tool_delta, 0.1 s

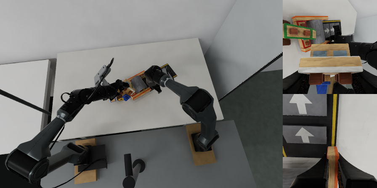R 48 874 390, -2 100 2, 54 3 -84, 15. L -102 688 299, 60 68 43, 64 -72 25, 63. Camera 908, -2 93 37, 100 2 0

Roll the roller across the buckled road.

R500500500500500500485 L486498499506497526459
